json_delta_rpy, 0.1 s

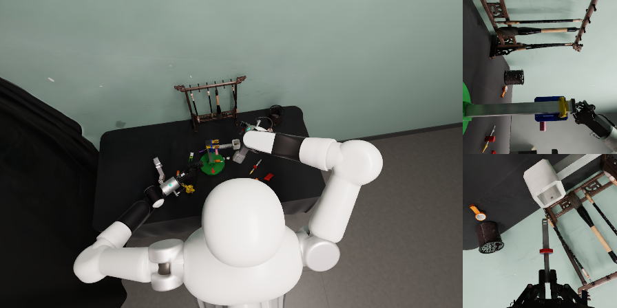R 566 -93 297, 70 4 -71, 34 86 38, 6. L 435 147 195, 55 -83 -1, 0 -2 100, 21. Camera -40 21 1267, 43 -2 -90, -10 -99 -2

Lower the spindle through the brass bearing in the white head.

{"right": {"position": {"x": -7.6, "y": 9.0, "z": 5.3}, "rotation": {"roll": -4.0, "pitch": -0.2, "yaw": 4.5}, "grip": 0.00}, "left": {"grip": 0.30}}
